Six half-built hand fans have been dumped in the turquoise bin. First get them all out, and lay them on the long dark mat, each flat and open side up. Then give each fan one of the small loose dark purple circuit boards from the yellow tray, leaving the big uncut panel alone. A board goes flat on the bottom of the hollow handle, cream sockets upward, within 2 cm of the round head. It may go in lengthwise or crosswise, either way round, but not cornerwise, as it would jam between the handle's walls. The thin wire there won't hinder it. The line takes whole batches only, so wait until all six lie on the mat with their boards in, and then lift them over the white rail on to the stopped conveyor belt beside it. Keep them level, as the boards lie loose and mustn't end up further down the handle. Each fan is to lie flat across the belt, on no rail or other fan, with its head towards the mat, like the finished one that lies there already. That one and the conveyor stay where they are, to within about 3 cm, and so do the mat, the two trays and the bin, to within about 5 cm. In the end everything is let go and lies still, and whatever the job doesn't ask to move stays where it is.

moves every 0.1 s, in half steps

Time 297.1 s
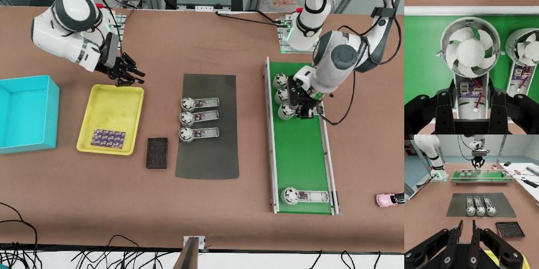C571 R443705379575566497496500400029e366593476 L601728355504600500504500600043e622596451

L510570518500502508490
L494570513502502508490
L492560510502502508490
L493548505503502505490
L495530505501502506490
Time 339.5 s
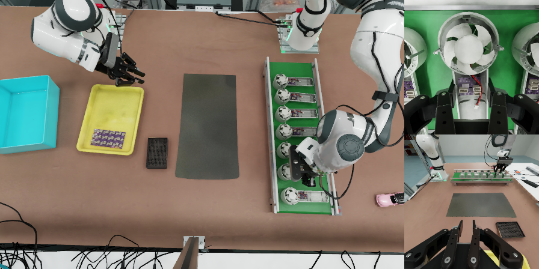C571 R443705379575566497496500400029e366593476 L598741294502600500505500600043e624630403

L498492513
L498492513
L498492513
L498492513
L498492513
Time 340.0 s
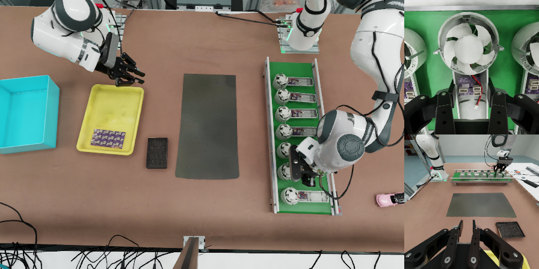C571 R443705379575566497496500400029e366593476 L598741294502600500505500600043e624630403

L500492512
L500492510
L502494508
L501496506
hold
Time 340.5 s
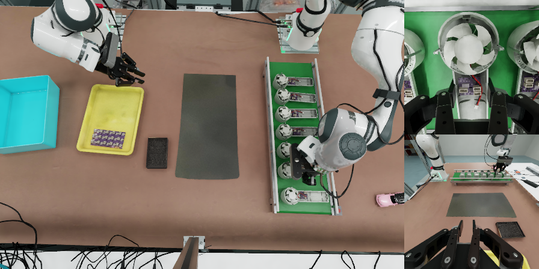C571 R443705379575566497496500400029e366593476 L598740295501600501506499600043e624629404

hold
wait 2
L498506500
L498512500
L498516500
L500518498
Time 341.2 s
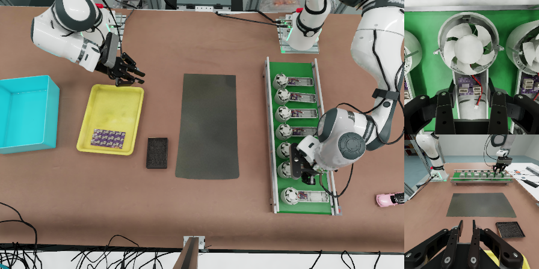C571 R443705379575566497496500400029e366593476 L598742296501600501506499600043e624629404

L499516496500500500529
L499512496500498500529
L499510494500498500529
L497508495500500502521
L497508495500500502509
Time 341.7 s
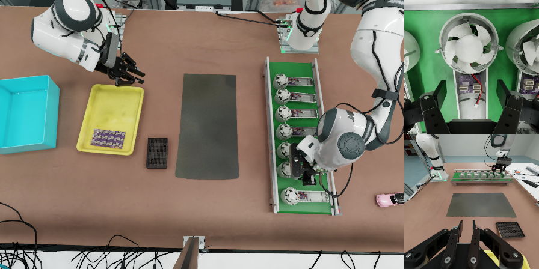C571 R443705379575566497496500400029e366593476 L598742296501600501506499600072e624628405

L497508495
L499488494
L499470494
L499426494
L499388496
L505354513
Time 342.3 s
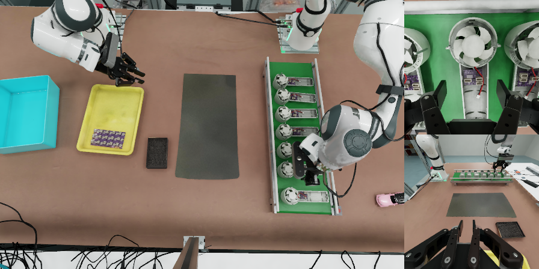C571 R443705379575566497496500400029e366593476 L598733295500600499506501600072e624625407

L508334529
L518340562
L528352588
L536374607
L540390618
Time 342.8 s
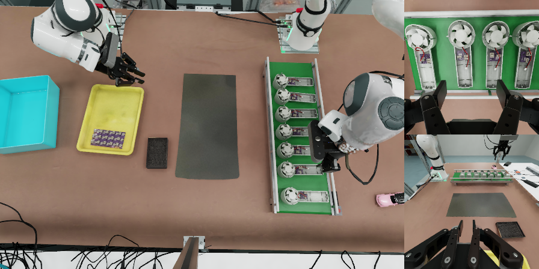C571 R443705379575566497496500400029e366593476 L601704304499600499505501600072e625611421

L537408613
L530424602
L522446579
L516464558
L509482537
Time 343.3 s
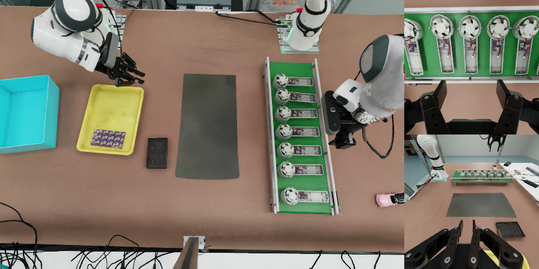C571 R443705379575566497496500400029e366593476 L606691318500600499505501600072e626601436

L504494522
L502502512
L500502508
L501500506
L501498504
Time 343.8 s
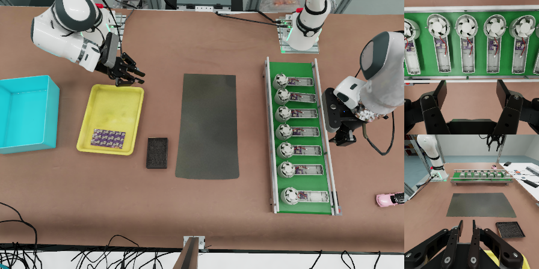C571 R443705379575566497496500400029e366593476 L606691320500600499505501600072e626600438

hold
hold
hold
L499498504
hold
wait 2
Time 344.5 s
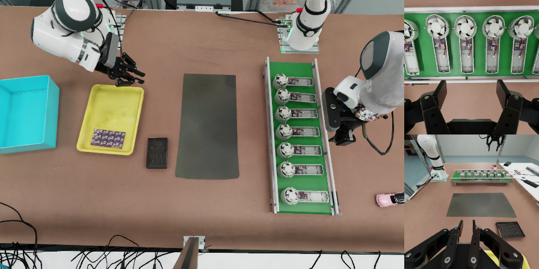C571 R443705379575566497496500400029e366593476 L606691320500600500505500600072e626600438

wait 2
L502498498
L501498496
L501498496
L501498496
L501498496
L501498496
L501498496
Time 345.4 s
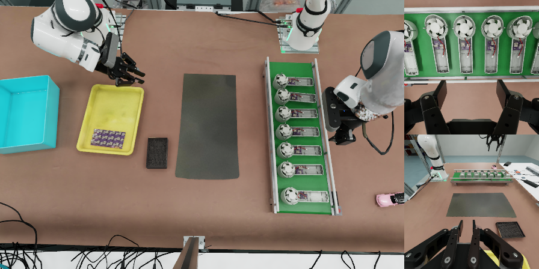C571 R443705379575566497496500400029e366593476 L606690321500600501506499600072e626600438

L501500496
L501502496
L501502496
L502504498
L502504498
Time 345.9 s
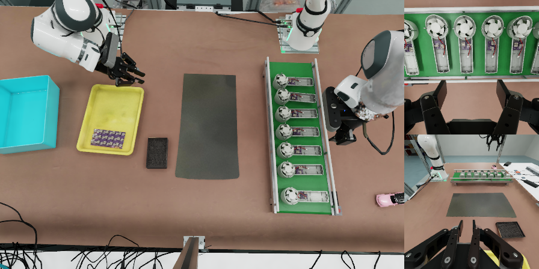C571 R443705379575566497496500400029e366593476 L606690320500600501505499600072e626600438

L502504498
